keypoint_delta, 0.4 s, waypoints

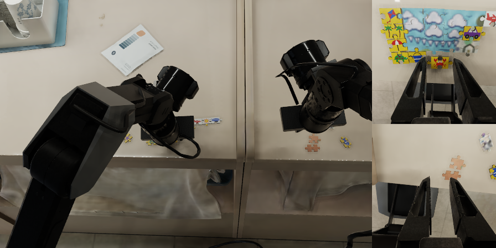R 167 791 375, -1 98 20, 100 0 7, 18. L -100 840 386, 0 98 20, 100 0 0, 27. Camera 862, -8 89 44, 100 8 0

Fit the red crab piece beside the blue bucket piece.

R500500500505500500496500500 L497501501495501501504501500
